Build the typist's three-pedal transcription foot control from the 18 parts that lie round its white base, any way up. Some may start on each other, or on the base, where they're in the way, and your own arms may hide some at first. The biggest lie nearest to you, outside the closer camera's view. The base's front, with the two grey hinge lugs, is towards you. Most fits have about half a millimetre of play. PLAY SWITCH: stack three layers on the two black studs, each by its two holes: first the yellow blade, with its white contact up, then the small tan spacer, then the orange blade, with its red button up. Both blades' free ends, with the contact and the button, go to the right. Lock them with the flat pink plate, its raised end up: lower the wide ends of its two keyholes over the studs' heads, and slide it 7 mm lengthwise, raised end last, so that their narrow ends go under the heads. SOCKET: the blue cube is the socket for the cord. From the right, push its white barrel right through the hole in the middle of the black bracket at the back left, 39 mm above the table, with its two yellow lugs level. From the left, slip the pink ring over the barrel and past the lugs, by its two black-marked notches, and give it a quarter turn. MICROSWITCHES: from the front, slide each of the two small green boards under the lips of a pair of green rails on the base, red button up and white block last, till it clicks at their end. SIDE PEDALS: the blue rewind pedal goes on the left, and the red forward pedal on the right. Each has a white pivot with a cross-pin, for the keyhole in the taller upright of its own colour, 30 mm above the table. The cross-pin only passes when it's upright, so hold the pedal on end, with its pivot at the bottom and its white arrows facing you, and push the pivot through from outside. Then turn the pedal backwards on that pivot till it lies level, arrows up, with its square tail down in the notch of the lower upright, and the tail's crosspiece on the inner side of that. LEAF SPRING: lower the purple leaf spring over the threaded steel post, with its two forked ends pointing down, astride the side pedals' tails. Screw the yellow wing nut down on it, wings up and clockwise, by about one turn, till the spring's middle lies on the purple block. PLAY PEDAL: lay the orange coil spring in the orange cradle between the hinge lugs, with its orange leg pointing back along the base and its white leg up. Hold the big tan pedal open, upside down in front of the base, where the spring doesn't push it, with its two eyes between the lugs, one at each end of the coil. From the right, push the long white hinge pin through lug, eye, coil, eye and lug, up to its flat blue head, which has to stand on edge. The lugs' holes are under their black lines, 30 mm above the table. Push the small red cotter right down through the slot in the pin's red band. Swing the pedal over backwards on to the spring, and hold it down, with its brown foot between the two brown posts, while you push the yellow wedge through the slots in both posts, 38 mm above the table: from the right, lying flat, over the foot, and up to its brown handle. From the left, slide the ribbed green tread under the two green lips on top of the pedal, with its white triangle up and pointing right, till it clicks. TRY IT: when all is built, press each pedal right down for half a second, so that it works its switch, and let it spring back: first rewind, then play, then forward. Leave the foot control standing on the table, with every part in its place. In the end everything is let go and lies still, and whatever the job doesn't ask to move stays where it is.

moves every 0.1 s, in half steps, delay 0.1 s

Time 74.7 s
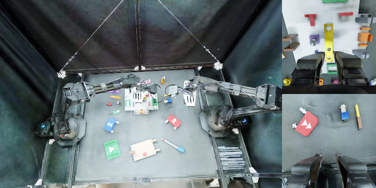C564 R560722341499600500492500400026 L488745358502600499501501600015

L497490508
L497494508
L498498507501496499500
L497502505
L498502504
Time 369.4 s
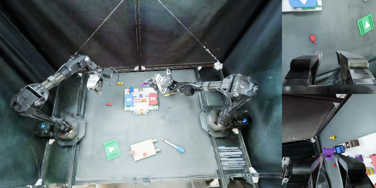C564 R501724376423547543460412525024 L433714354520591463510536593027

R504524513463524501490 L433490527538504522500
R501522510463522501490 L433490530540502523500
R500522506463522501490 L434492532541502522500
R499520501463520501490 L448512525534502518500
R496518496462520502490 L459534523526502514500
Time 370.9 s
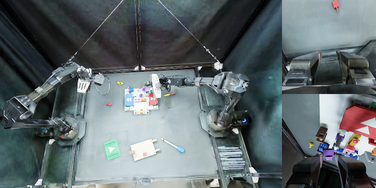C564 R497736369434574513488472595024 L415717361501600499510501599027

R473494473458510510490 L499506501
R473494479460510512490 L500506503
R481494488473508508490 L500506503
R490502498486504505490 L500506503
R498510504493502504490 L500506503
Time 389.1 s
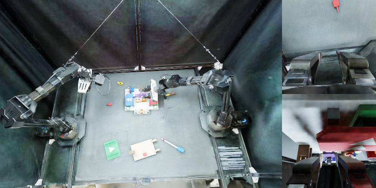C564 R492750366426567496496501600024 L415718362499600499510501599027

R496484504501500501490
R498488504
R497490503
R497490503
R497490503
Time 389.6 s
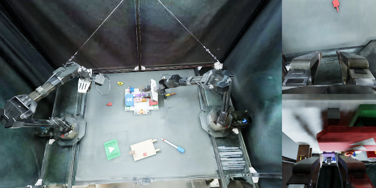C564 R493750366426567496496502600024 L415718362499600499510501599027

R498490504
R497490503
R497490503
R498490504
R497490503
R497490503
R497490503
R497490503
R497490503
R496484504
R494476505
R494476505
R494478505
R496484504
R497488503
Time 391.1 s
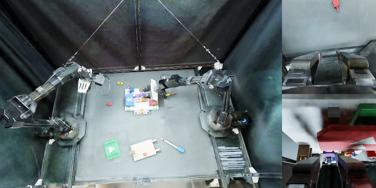C564 R493750366427568496496502600024 L415718362499600499510501599027

R497490503
R497490503
R499492501
R497492503
R497490503
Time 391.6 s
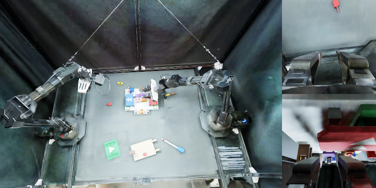C564 R493750366426567496495501600024 L415718362499600499510501599027

R499492501
R497492503
R499492501
R497490503
R497492503
R497492503
R497492503
R497490503
R497492503
R497492503
R497492503
R499492501
R499492501
R499494501
R499496501
hold
R500498500499500499514 L512502513500486500500
R499496501500500500505 L525504526500472500500
R499474501 L536506537503462500500
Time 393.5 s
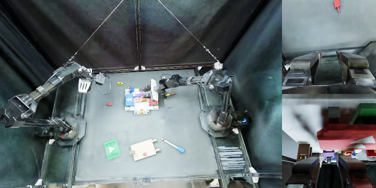C564 R493749366426567496496502600028 L415718362499600499504501600027

R493452498 L540508542503460500500
R495428486503490503500 L540508539501464499534
R494414473507480505500 L539508535501468499534
R495420470507478505500 L532504527501474499521
R501428459508472503500 L535508530501472499505
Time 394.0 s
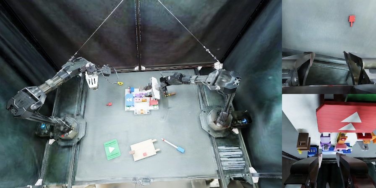C564 R495740363427568492491502600028 L422721370499600499475501597059

R506432447513464502500 L539510535501468499500
R502450458510472502500 L531506526501476499500
R507456451511470501500 L534508526501474499500
R516454443511466498500 L539510532503468500500
R529452434513460496500 L543518536503462500500
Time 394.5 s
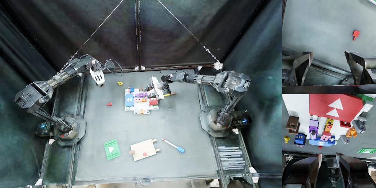C564 R498731355431570481470496595028 L428723376499600499453501588061

R536458433513458494500 L547518538501462499500
R546464437515458490500 L547520538501462499500
R553470439516460488500 L547520538503460500500
R561474448516462485500 L546522537504460499500
R565478453518462484500 L546524537504462499500
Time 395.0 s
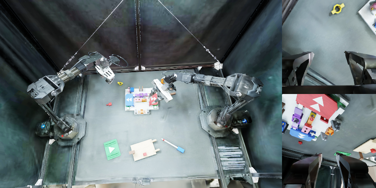C564 R509723343444577470443490581028 L437729384499600498427500568061

R570480461518464481500 L546526537503462497500
R574482466520466480500 L545526535501460499500
R578484476521470479500 L545528532503462497500
R579486483523472477500 L545530532504462499500
R552490489515480484500 L536518522504476499500
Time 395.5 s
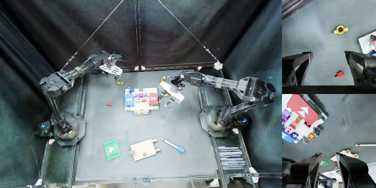C564 R526719336464589471423489563028 L446737391499600498409500541061

R551490494515482484500 L533522519504478499500
R562488498520482480500 L534530520504474499500
R551490497516486485500 L529526517503480497500
R555490502517486483500 L524520508503490497500
R565488509520486480500 L520518501503496497500
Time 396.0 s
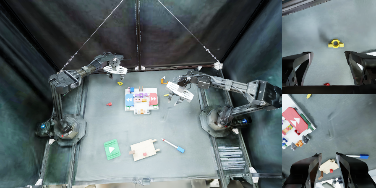C564 R539717336479596480415492552028 L451745394499600498403499523061

R556490509518488481500 L516514499
R553494512518490481500 L513510496
R555496513518492481500 L509506495
R553496514518492481500 L506508495
R535498509512494487500 L506504495
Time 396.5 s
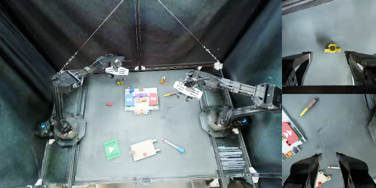C564 R553714339493600493411497546028 L454749395500600499402500521061

R518512505509494492500 L504500496
R511522503506496495500 L503496495
R507526502505496493500 L503496495
R504524502503498495500 L504494496
R501518501 L503492497
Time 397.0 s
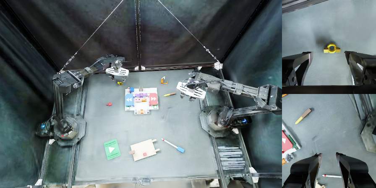C564 R558717341499600499410499544028 L454750394500600499402500522061

R497518500 L501492499
R496520498 L501492499
R494522500 L501492499
R494520500 L501492499
R496514498 L501492499
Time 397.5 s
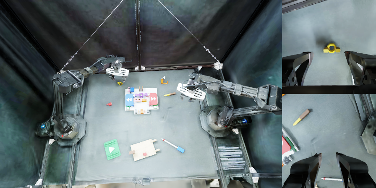C564 R559720341499600499410499544028 L454750394500600499402500522061

R494510500 L503492500
R494508500 L503494500
R494508500 L501494501
R494508500 L501494501
R494506500 L501492501
R494506500 L501494501
R494506500 L501494501
R494508500 L501494501
R494506500 L501494501
R494506500 L499496501
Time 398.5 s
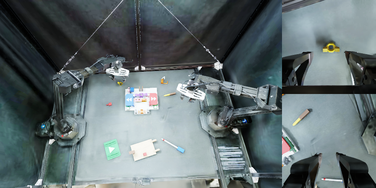C564 R559721341499600500410499544028 L454750394500600499402500522061

R496508498
R494508500
R494508500
R494506500
R494506500
R493506498
R494506500
R494506500
R493506498
R494506500
R494506500
R494506500
R494506500
R494506500
R494506500 L501506499500510500500
R494506500 L504512496501520501500
R494504500 L506514495500526500500
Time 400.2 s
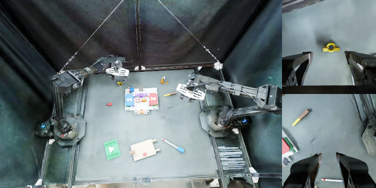C564 R559721341500600499410500544028 L454750394500600499403500525061

R494500500 L508518491500530500500
R494498500 L506522492500520500500
R496498501 L505524493499510501500
R496498501 L504520496
L504524496
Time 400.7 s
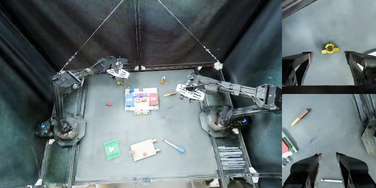C564 R559722341500600499410501544028 L455751393501600501408501538061

R496498501 L503530495
R496498501 L503528495
L500528494
R497498500 L500528494
R497498500 L500526494
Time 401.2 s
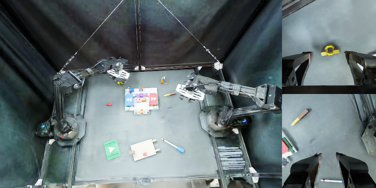C564 R559722341501600499410501544028 L455753393501600501408501538061

L500524494
L502520496
L500518494
L500516494
L502516496
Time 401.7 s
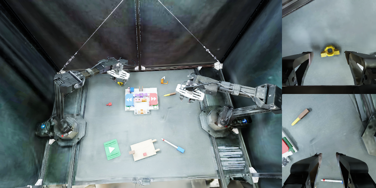C564 R559722341500600499410501544028 L455755393501600500408501538061

L503516495
L502516496
L502516496
L502516496
L502516496
L502512496
L501506499
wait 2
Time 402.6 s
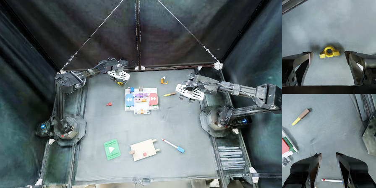C564 R558722341500600499410500544028 L455756393500600499408500539061

hold
L500502500500500500460
L500500500500500500460
L500500500500500500460
L500500500500500500463
L500500500500500500463
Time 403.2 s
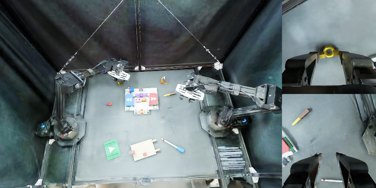C564 R558722341500600499410500544028 L455757393500600499408500539037

L500500500500500500463
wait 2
L500496500
L500490500
L500480500
L503470500
L504460502
L505450506
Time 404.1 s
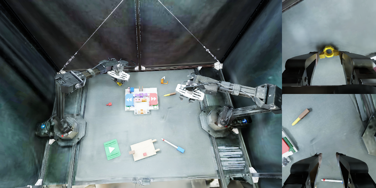C564 R558722341500600499410500544028 L454756392498600498408499539037

L507448507504498496490
L507452507504498496490
L505460506
L505466506
L505472506
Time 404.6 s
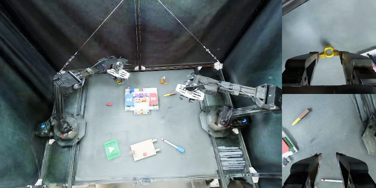C564 R558722341500600499410500544028 L454751392498600498408499539037

L505474506
L507476507504500496490
L505478506
L505478506504498496490
L505478506504498496490
L505478506
L504478504
L504478504
L505478506
L504480504
L504480504
L504480504
L504480504
L504480504
L504480504
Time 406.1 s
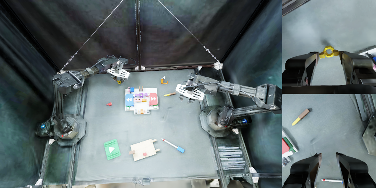C564 R558722341500600499410500544028 L455750392498600498408499539037

L504484504
L504486504
L504486504
L504486504
L503486503
L503486503
L503490503
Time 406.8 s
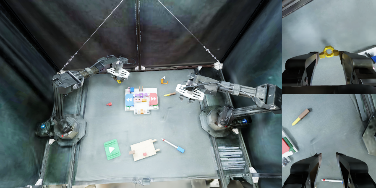C564 R558722341500600499410500544028 L455749392499600499408500539037

L503490503
L503490503
L520476504504506496490
L535464503506512495490
L561450496506524492490
L579444489506534492490
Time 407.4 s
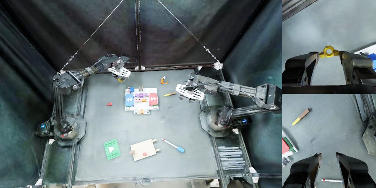C564 R558722341500600499410500544028 L458745393501600501410500543037

L582452478506536495490
L578468468501536499490
L555484475500526500490
L551486473500526500490
L556484469500530500490
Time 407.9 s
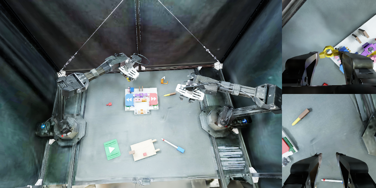C564 R558722341500600499410500544028 L474735388505600504424501565037

L545490473500526500490
L549490462499528501490
L552488459500530503490
L542490466500524503490
L542496454498528504490
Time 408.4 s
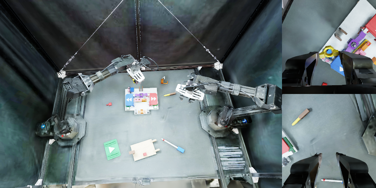C564 R558722341500600499410500544028 L485731381505600503439500579037

L540500451497532505490
L530504462497524505490
L520518466497516505490
L513532472497512505490
L508536476497512505490
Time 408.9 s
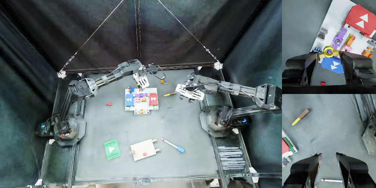C564 R558722341500600499410501544028 L491731372502600501454500589037

L505534479497510505490
L501534486497504505490
L499534490
L499532493
L500532494
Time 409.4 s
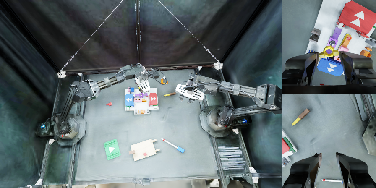C564 R558722341500600499410501544028 L493735368500600501459500591037

L499526496
L499524496
L499526496
L497526494
L496522496
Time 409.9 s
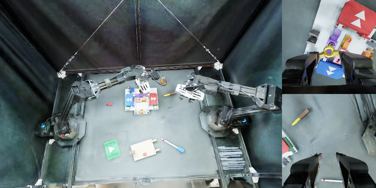C564 R558722341500600499410501544028 L493738368500600500459500591037

L497516497
L499512499
L497512497
L499512499
L499512499
L499510499
L499510499
L497510497
L499508499
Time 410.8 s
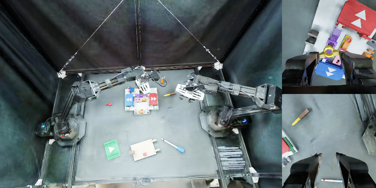C564 R558722341500600499410501544028 L493740367500600500459500591037

L499508499
L497508500
L499506499
L499504499
L499504499
L499504499
L497504500
L499504499
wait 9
L500506497
L500510497
L503512495
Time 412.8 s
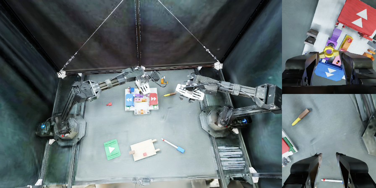C564 R558722341500600499410500544028 L493741367499600500459500591037

L505510493
L505508493
L502504496
hold
hold
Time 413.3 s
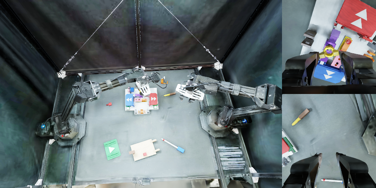C564 R558722341500600499410500544028 L493743366499600500459500591037

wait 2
L499502499
L497506497500502500490
L499506499
L501504499
L500504500
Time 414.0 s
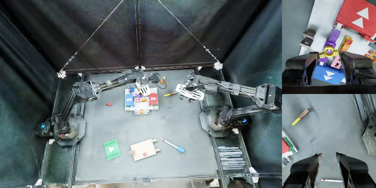C564 R558722341500600499410500544028 L493744366499600500459500591037

L500506500
L500504500
L500506500
L500506500
L500508500
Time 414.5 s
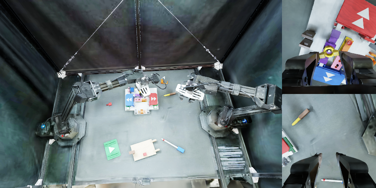C564 R558722341500600499410500544028 L493745366499600500459500591037

L500508500
L500510500
L500510500
L497510500
L499510499
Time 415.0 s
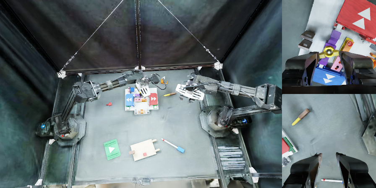C564 R558722341500600499410500544028 L493747366499600500459500591037

L500500500
L500500500
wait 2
L499502499500544500490
L499502499500586500490
L499500499500608500490
L500500497501614499490
L499502499500614497490
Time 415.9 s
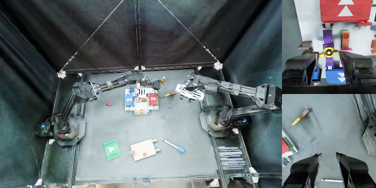C564 R558722341500600499410500544028 L493747366499600500511500599037

L500502497499614499490
L497502497500614500490
L497502500500614500490
L499502499499614499490
L496502498499614499490
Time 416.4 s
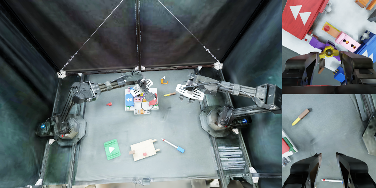C564 R558722341500600499410500544028 L493747367499600500587500549037

L497502500500612497490
L497502500500612497490
L497502500499612499490
L496502498499612501490
L496502501500612500490
